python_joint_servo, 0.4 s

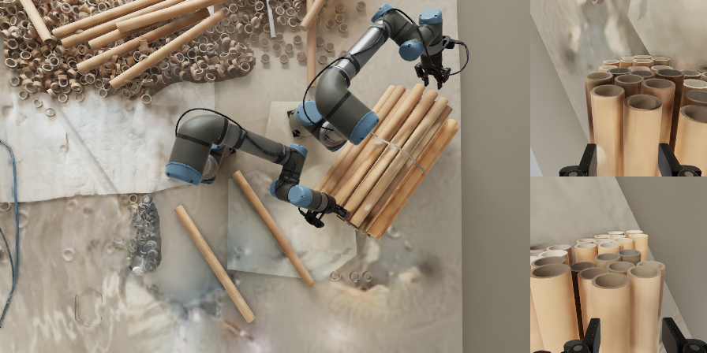R joints -147 -87 -107 -89 47 5, -32 -740 292, -65 -27 -71, -56 -45 69, 54. L joints 148 -92 -117 -15 90 103, -445 -235 293, -40 -59 -70, 56 45 -69, 54. Camera -248 62 1624, 2 -1 -100, -25 -97 1
right.servo_j([-2.557, -1.519, -1.861, -1.562, 0.819, 0.088])
right.gripper.move(0.054)
left.servo_j([2.579, -1.611, -2.035, -0.257, 1.568, 1.804])
left.gripper.move(0.054)

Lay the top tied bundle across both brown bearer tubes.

right.servo_j([-2.576, -1.535, -1.908, -1.484, 0.814, 0.062])
left.servo_j([2.578, -1.663, -2.043, -0.197, 1.568, 1.803])
